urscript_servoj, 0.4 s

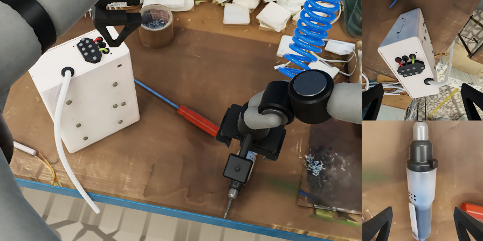R joints -54 37 -76 -99 -35 -4 -68, 401 -57 75, 1 0 -100, 48 88 0, 69. L joints -85 32 -69 -81 -9 45 -93, 526 170 332, -2 17 -99, -100 -10 0, 89. Camera 24 117 862, 50 -6 -86, -12 -99 0
servoj([-0.9454, 0.6452, -1.3183, -1.7250, -0.6085, -0.0626, -1.1922]) # right
rq_move(59) # right
servoj([-1.4802, 0.5625, -1.1966, -1.4057, -0.1624, 0.7830, -1.6181]) # left
rq_move(3) # left

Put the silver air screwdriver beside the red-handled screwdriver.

servoj([-0.8565, 0.5703, -1.3220, -1.6002, -0.6823, -0.0787, -1.1414]) # right
rq_move(67) # right
